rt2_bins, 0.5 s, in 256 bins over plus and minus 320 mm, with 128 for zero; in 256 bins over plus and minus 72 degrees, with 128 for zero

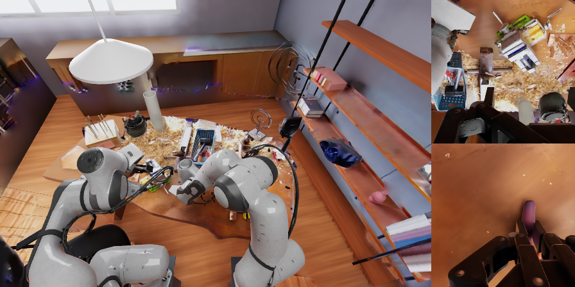R 407 96 16, 0 0 -100, 53 85 0, 16. L 343 290 397, 47 0 -89, -1 100 0, 89. Camera -96 -28 1114, 64 -2 -76, 1 -100 3

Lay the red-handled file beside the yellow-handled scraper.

0 124 110 151 128 128 132 254 128 128 128 128 128 128 0
